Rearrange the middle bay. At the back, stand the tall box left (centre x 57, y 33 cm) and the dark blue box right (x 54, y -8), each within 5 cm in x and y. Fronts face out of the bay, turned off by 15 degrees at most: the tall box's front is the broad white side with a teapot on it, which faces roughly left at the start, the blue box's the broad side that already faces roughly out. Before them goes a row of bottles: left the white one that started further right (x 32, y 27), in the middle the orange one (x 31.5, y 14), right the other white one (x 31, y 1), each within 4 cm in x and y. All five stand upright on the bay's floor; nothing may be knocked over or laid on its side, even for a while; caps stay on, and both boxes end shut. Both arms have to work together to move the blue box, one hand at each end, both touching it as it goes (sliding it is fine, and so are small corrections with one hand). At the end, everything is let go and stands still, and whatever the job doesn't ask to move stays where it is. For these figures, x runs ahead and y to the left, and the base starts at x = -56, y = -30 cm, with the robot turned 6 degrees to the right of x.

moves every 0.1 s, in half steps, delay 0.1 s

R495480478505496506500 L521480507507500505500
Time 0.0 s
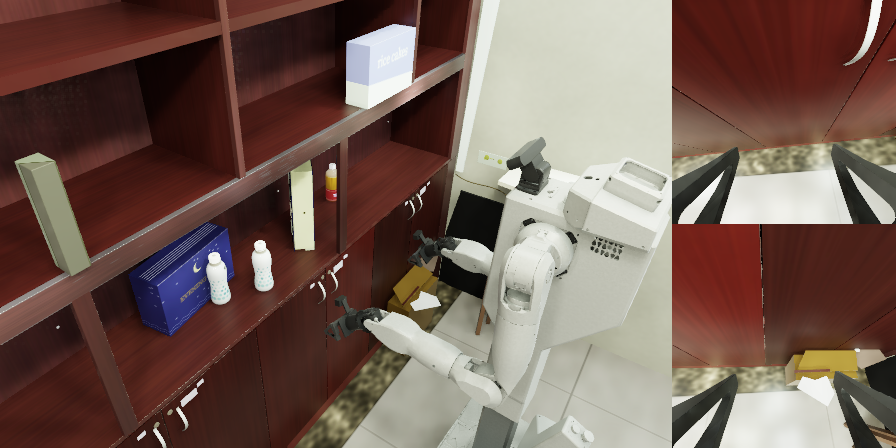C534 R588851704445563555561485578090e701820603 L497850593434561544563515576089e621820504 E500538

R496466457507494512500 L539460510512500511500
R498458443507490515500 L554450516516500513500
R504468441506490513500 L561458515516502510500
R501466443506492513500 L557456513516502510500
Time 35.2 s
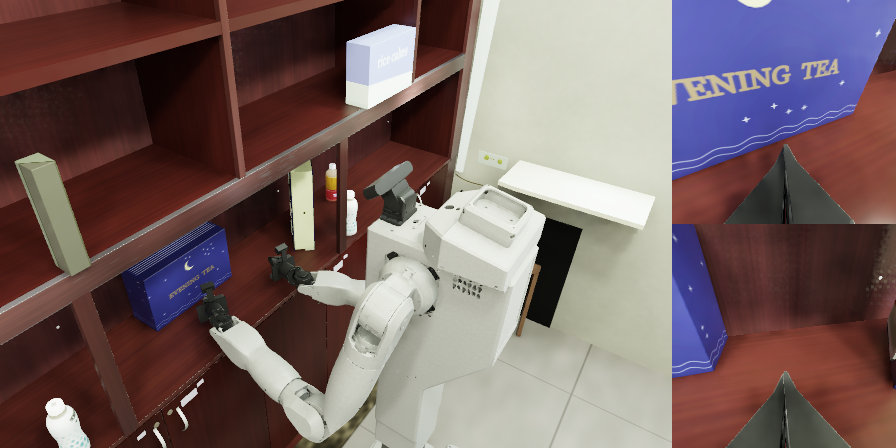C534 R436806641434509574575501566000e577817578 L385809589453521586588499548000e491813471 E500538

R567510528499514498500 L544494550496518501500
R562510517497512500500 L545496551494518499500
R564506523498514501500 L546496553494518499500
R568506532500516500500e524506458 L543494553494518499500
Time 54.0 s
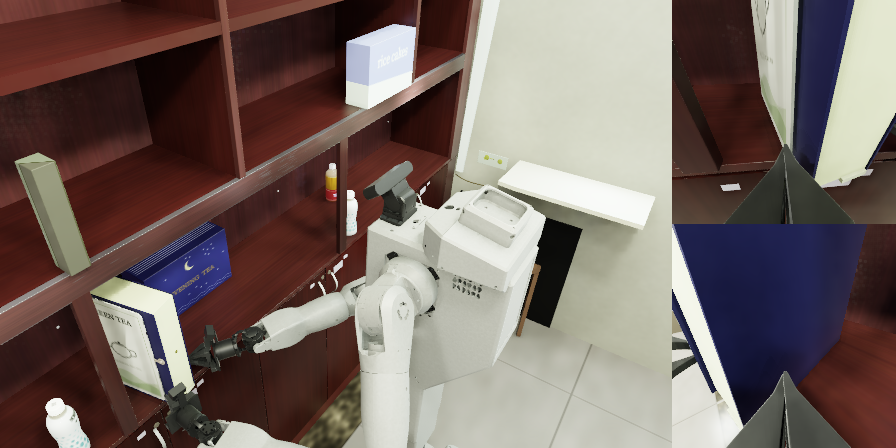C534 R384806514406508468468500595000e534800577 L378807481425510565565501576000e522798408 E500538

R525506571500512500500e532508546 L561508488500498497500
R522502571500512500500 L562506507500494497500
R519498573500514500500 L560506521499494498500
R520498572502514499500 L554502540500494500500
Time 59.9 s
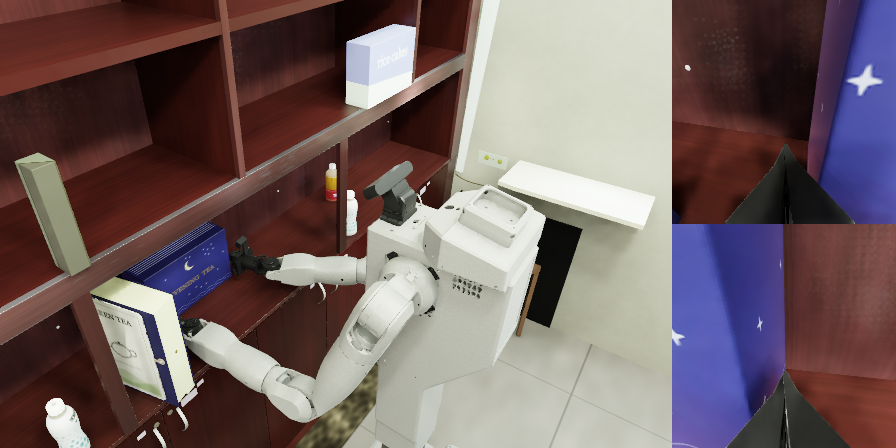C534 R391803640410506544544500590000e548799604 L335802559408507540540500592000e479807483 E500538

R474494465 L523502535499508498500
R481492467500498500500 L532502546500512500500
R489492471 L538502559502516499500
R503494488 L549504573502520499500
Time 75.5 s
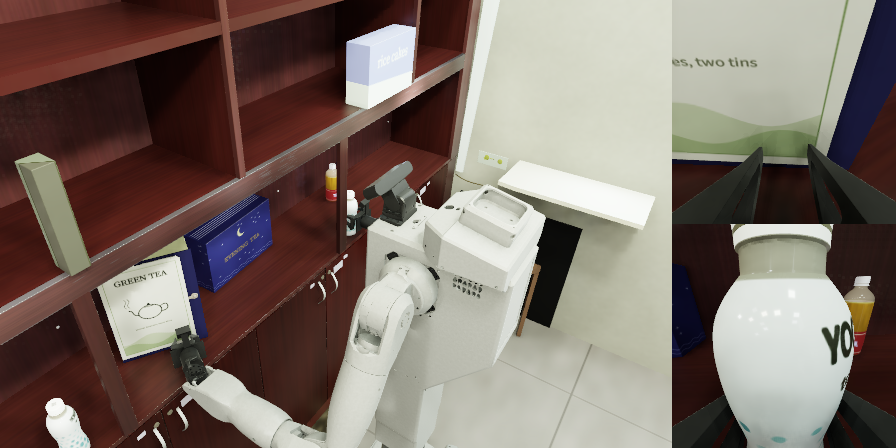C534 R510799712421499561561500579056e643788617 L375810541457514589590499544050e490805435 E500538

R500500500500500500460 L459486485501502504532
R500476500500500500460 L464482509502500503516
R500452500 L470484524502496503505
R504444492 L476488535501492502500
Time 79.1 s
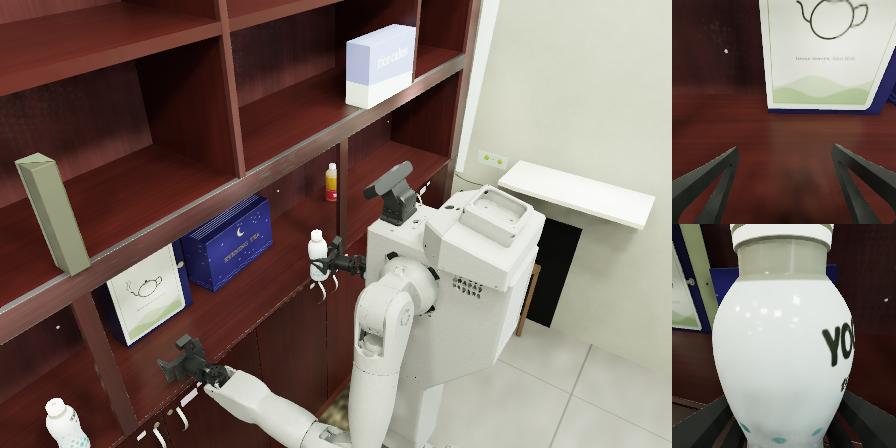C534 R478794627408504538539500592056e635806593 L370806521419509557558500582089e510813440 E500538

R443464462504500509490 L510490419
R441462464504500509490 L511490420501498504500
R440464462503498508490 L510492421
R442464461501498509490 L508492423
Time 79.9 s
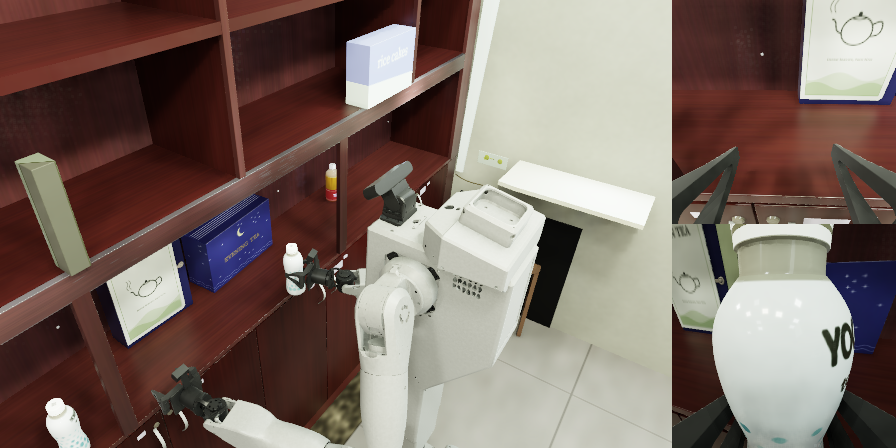C534 R456794607406504535535499594056e613815586 L374805493418507556556500583089e521808425 E500538

R441462459500498510490 L492488421
R441466456501498509490 L485490422
R441466459503498508490 L482490424500502503500
R441466459503500508490 L473486426
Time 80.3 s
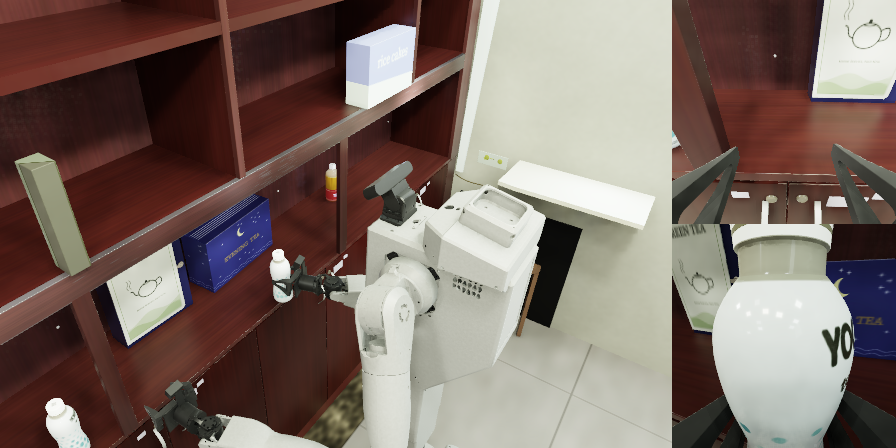C534 R445794598406504533533500594056e602818580 L373804479418506557557499582089e522806419 E500538

R440462462501500509490 L467486425501502504500e480488483
R441462459501498509490 L462486431501502504500e473488487
R439464458501498509490 L459486431501502504500
R441466459501500509490 L453480435502502506500
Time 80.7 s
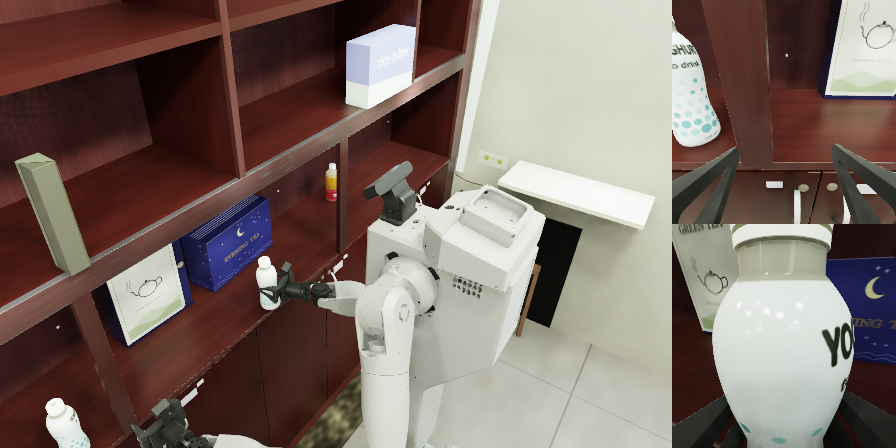C534 R434794588405504531531499595056e591819576 L368805466420506559559499580089e519803416 E500538

R441464459501500509490 L449476433500502507500
R441462456501498509490 L447478437
R439462458501498509490 L447478437501502504500
R439462458501498509490e436494470 L444478440502502506500
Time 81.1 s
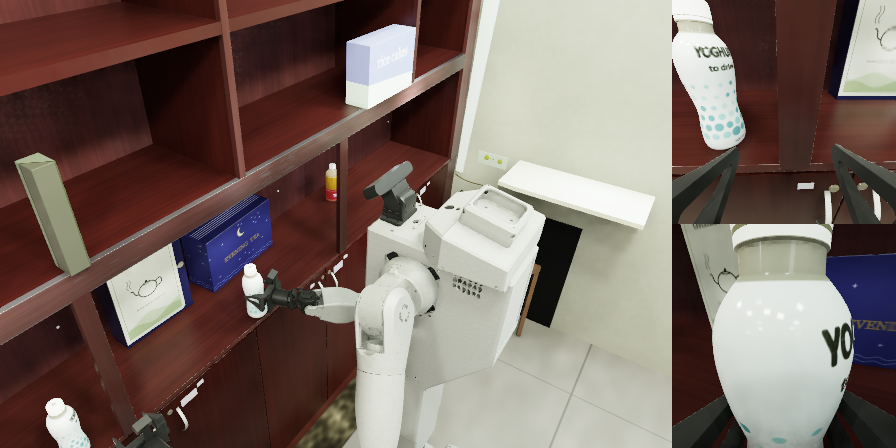C534 R424795579405504529529499596056e580819571 L359805455421504561561499579089e511800413 E500538

R438462456501498509490e436492470 L441478439502502506500
R440460452500498510490 L440476442
R439460450500498510490 L439474443501502504500
R440460455500498510490 L437474447500502507500
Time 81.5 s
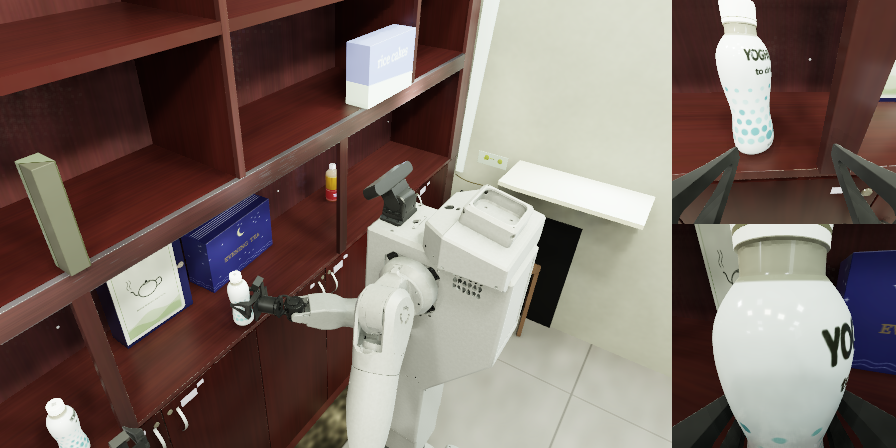C534 R413795569404505528528499596056e570817566 L349804444423503563563499578089e500796412 E500538

R439460458501498509490e434482498 L434476447500502507500
R443460460503500510490e438480506 L459478468
R444458464503498510490 L480476483
R452462471500500510490 L496480495
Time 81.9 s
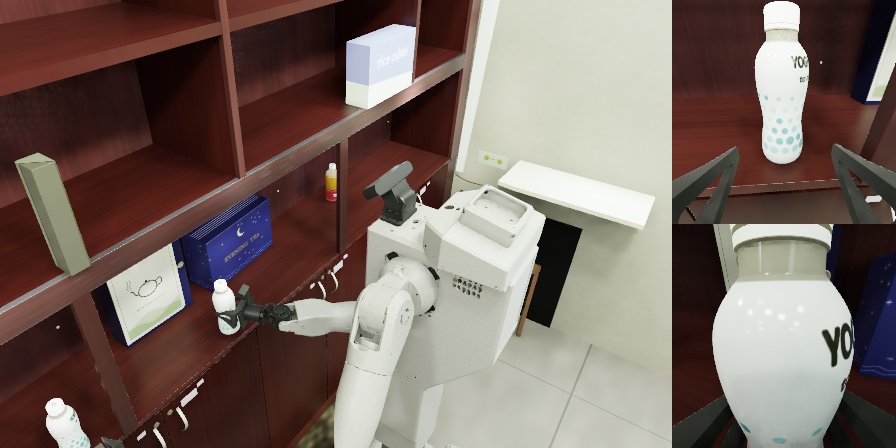C534 R402795560403504526526499597056e560815564 L340802437423501564564500577089e489792413 E500538

R458466473500500510490 L498488494
R472478478501500509490e465486516 L497488492
R478486484500500507490e473488527 L498488494
R484490499501500509490 L499492496
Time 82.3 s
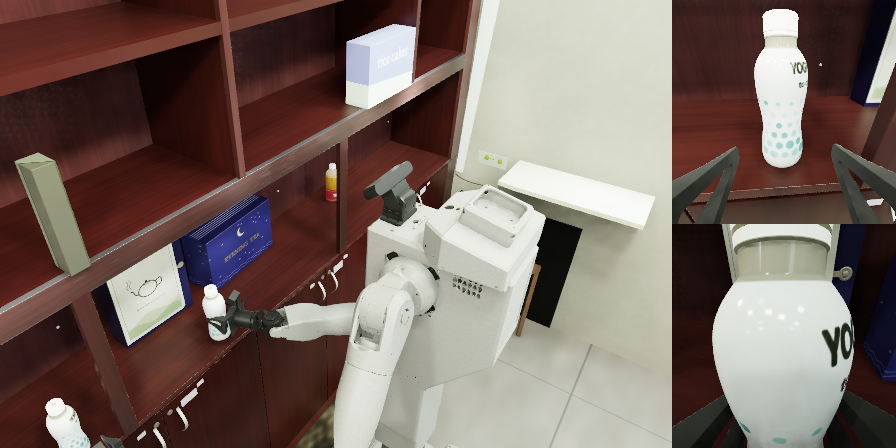C534 R396797554403504525525500597056e554812563 L340801437424501564564500576089e489792413 E500538

R492490516501502509490 L499494496
R495490511503502508490 L499494496
R496484505502500506490e490494527 L499496498
R495490504e489492533
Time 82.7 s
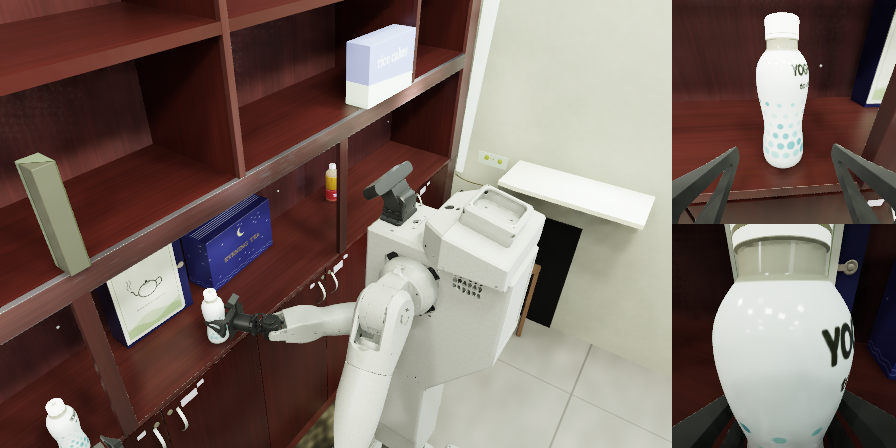C534 R395799554403502526526500597056e553812566 L340801437423500564564500577089e489792413 E500538

R494492505
R496498508
R498506507
R498508504e495496521
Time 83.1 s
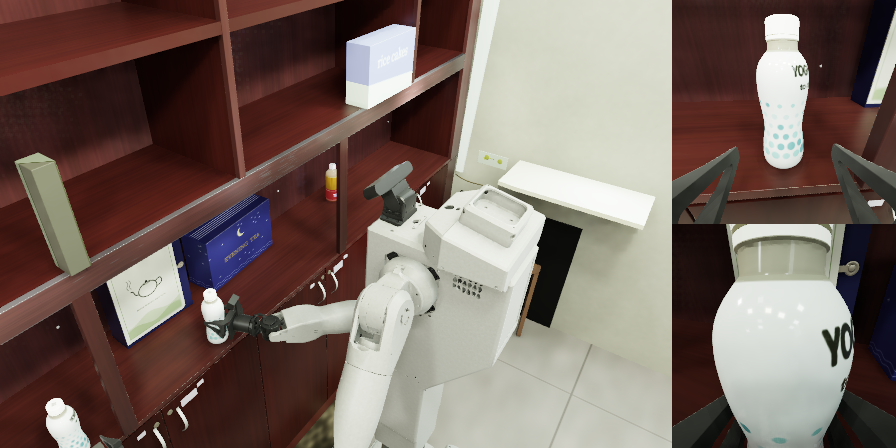C534 R395799554403500525525500597056e552811569 L340801437423500564564501577089e489792413 E500538

R498504504e494496522
R497500502
R498496504
R500498503
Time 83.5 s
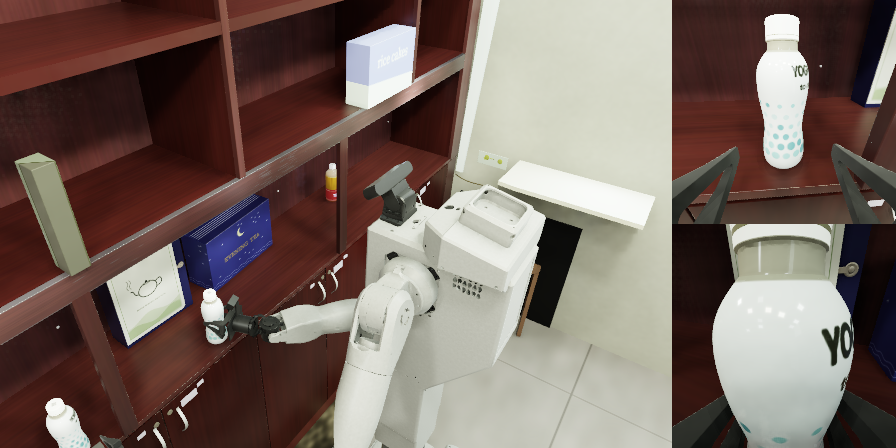C534 R395799554403499525525500597056e551810571 L340801437423500564564501577089e489792413 E500538

hold
R500500503500500500535 L479500518
R500500503500500500535 L456500535
R500500500500500500529 L445494547
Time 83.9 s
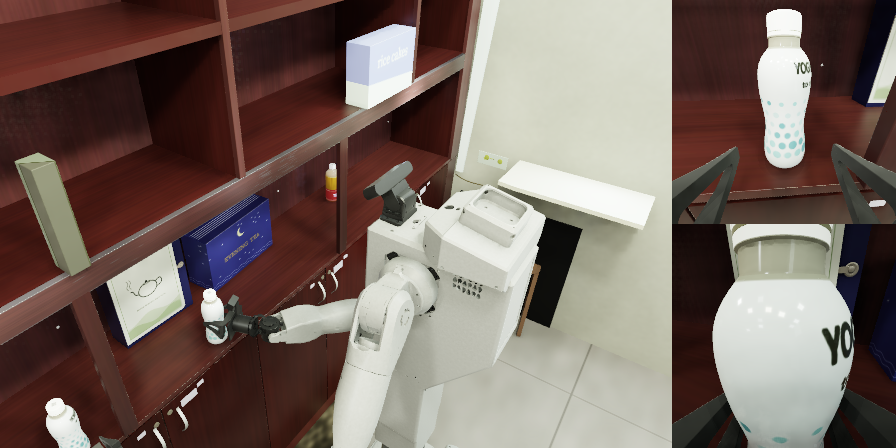C534 R394799554403499525525500597070e551810571 L338802437423501564564500577089e487791414 E500538

R500498500500500500509 L445484543
R524498495e514504522 L447488536
R549498489e533510525 L449494535
R538500495 L469496525
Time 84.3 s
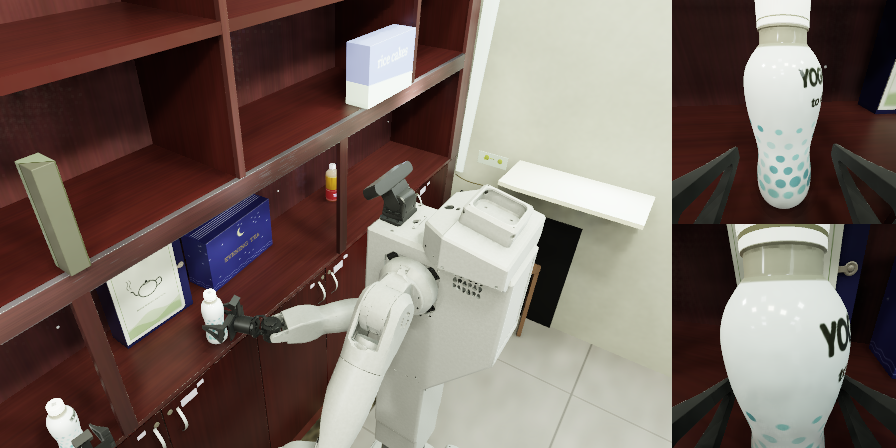C534 R397799552403499524524501597089e552811572 L328801446424500565565500576089e477790420 E500538

R533502501 L472494520
R538504495 L473498520
R541500488 L470502524
R526506491 L480496517
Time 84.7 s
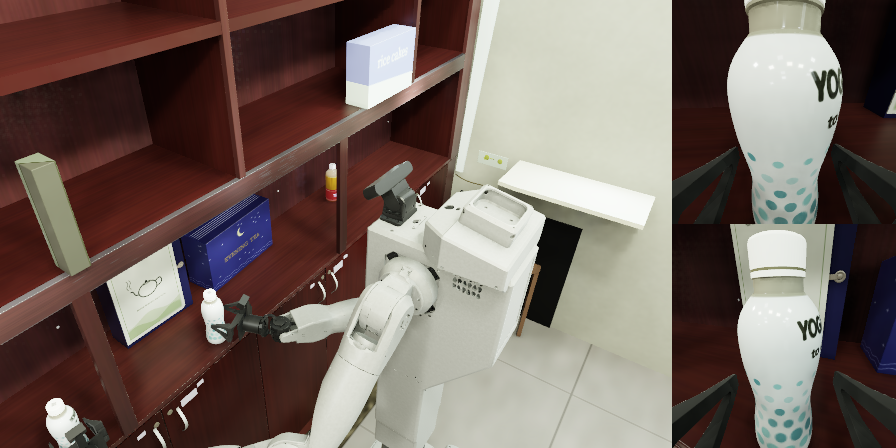C534 R404797552403498525525501597089e557813575 L322801451424501565565500576089e472789424 E500538

R519506496 L491494504
R519502496
R522502496 L500506500
R519504496 L501506502
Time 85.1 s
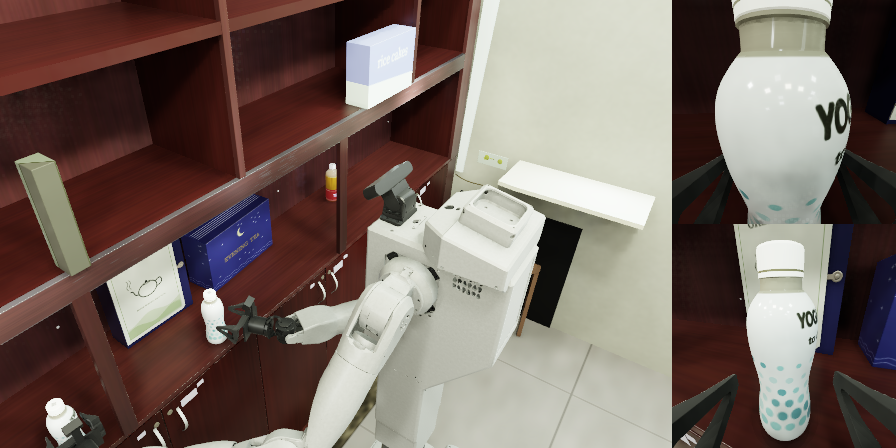C534 R408798551403499525525501597089e561814576 L320799453424499565565500576089e469788426 E500538

R518504494 L500504500
R516502495 L500504500
R516502495e518508484
R513504498e516508481
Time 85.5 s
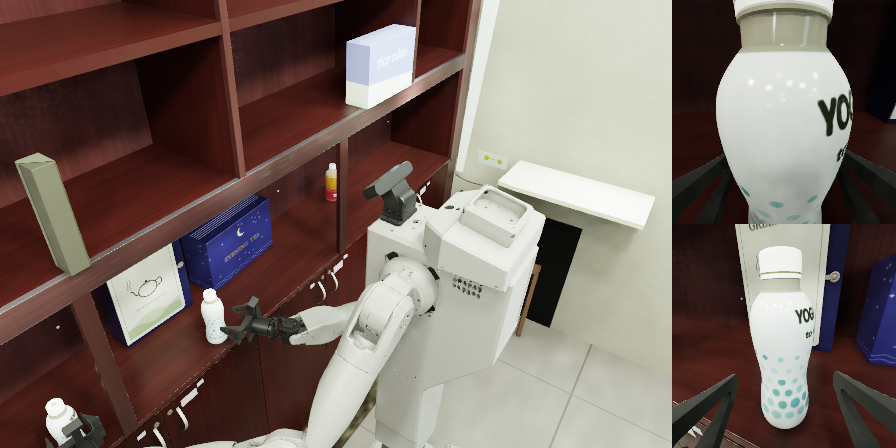C534 R411797550403498525525501597089e563815575 L320800452424499565565501576089e469788426 E500538

R509506496
R504502495
R500498497
hold
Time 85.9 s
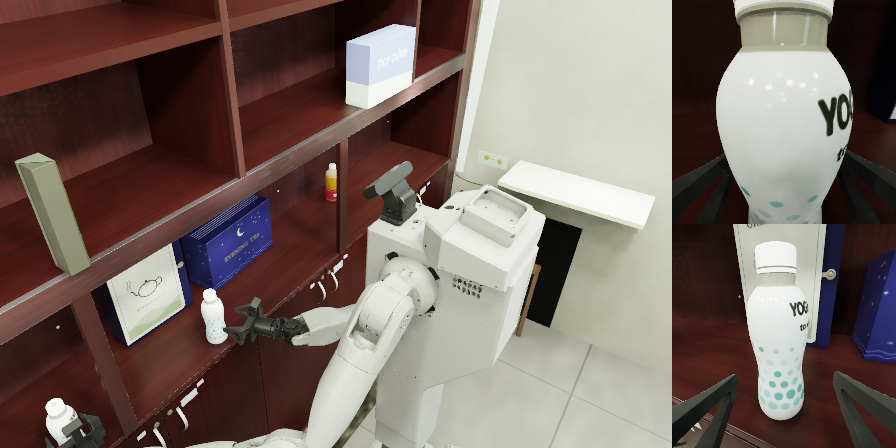C534 R413799551403499526526500597089e566815574 L320800452424500565565501576089e469788426 E500538

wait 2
R520500520500502500500 L500500500500500500460
R541500542 L500500500500500500460
R551504557500504500500 L500500500500500500460
R554516567502506499500e562508524 L501500502500500500460
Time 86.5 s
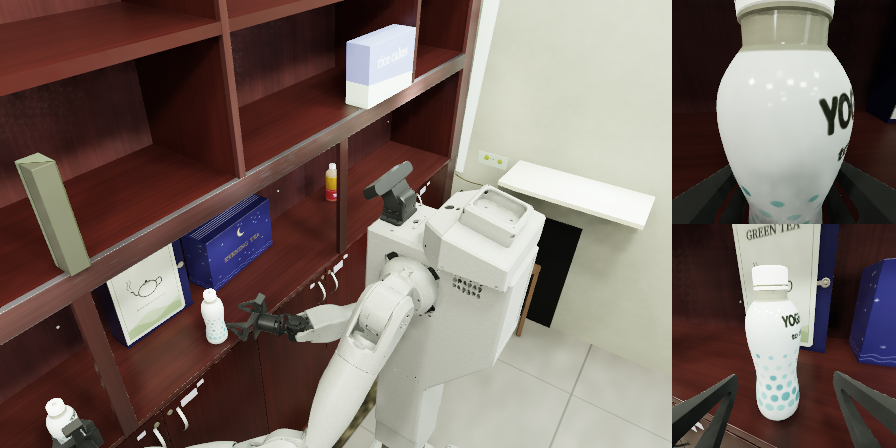C534 R417796554403497526526501597089e570816576 L320800452424500564564501576057e469788426 E500538

R554514560e563508518 L500500500500500500460
R554510550499502498500 L500500500500500500460
R553508548499502498500 L502476499500500500460
R553508553500504497500 L504452499
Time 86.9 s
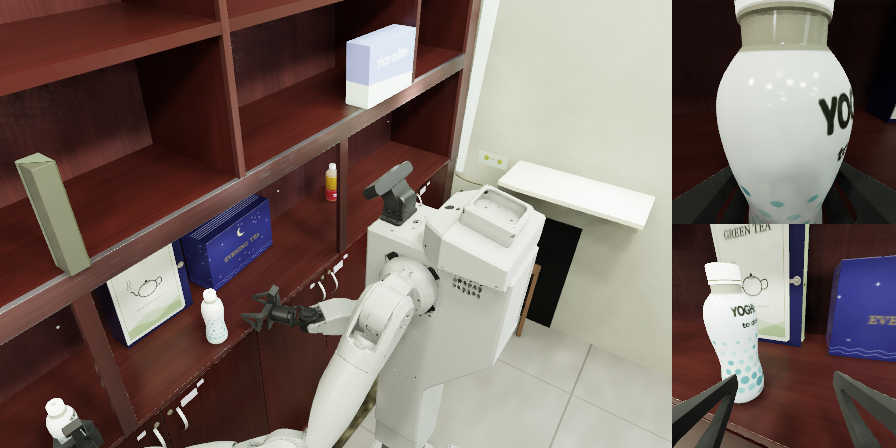C534 R426797566404498528528501596089e581817581 L320800452423500564564501577056e470788426 E500538

R552508558 L506440498
R553508556500504500500 L516436488
R553508556 L525432484502502506490
R552508554499504498500 L533434481503504508490
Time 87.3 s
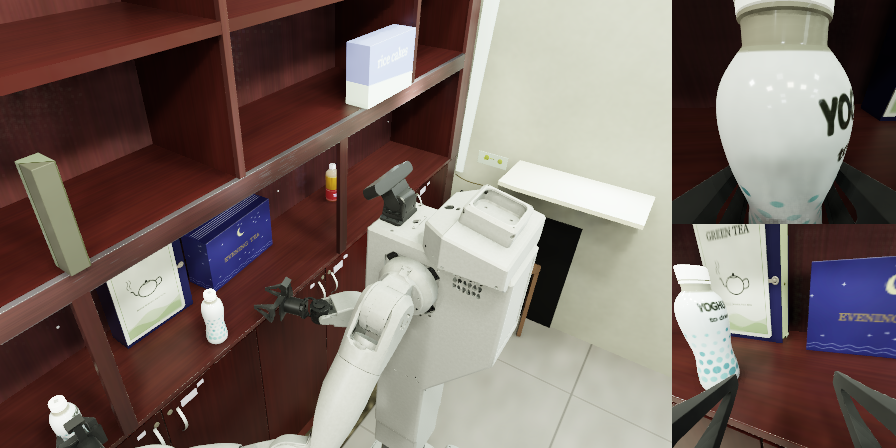C534 R436798577405498531531500595089e591816587 L324797452424505565565499576056e474789422 E500538

R552508554e560492518 L546452479502504506490
R553506556502504499500e561492515 L562466477504506505490
R554510550 L569474479504508505490
R553510548 L569484487504506505490
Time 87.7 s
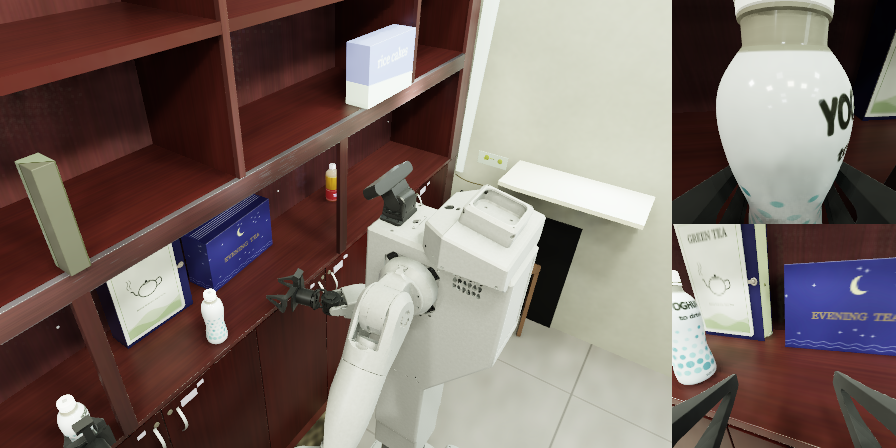C534 R446798588406498533533500594089e602815591 L334792448426504567567500574056e483790414 E500538

R552508551499502498500 L569482489504506505490
R552504558 L570476501504506505490
R553506553500504500500 L569476507504504505490
R552508551e558480515 L568474522505504506490
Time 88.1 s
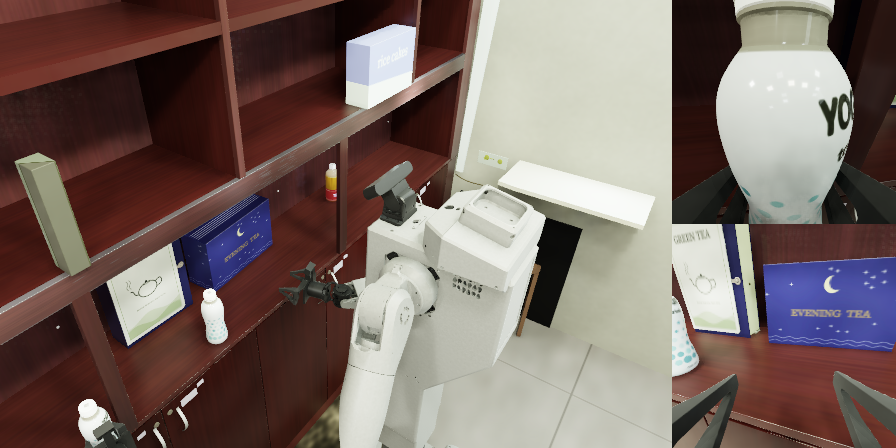C534 R456798599406498535535500594089e613811597 L348793446429505570570500572056e495792409 E500538

R552508551499504498500 L565476532505504506490
R554508550 L559478541504502505490
R553508548499502498500 L555474544504502505490
R553508553502504499500 L551472549505502506490e543524515
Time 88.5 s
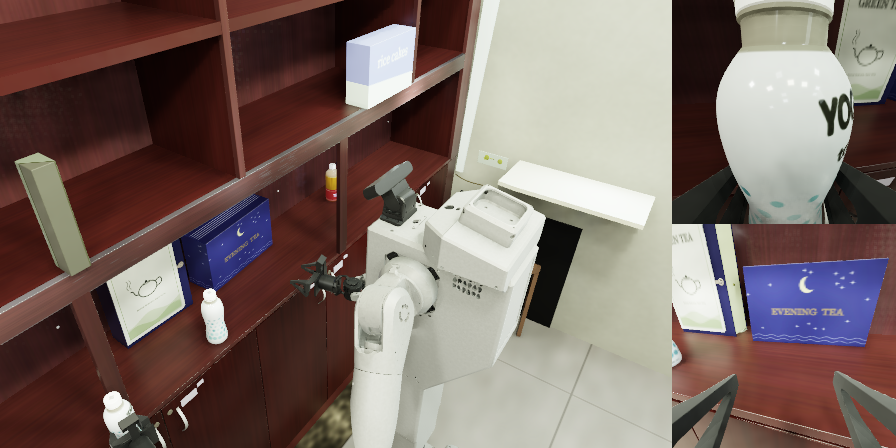C534 R465799609407499537537501593089e624807601 L360793453430505571571499570056e507796408 E500538

R553506556 L548470552505502506490e541524519
R552506551499502498500 L544472554505500506490
R552506551 L544474557504500505490
R552506551500504497500e551468512 L544474560504502505490
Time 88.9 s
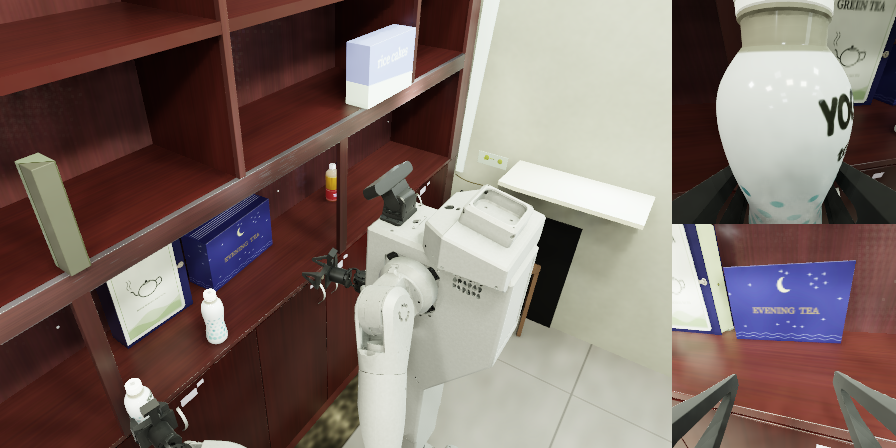C534 R475799620408498539539501592089e634801606 L370793464430504571571499570056e515799411 E500538

R552508551e550468508 L542474561505502506490
R553510548499504498500 L539474561505500506490
R551510547 L540474562504500505490
R551510549 L542474564504502505490
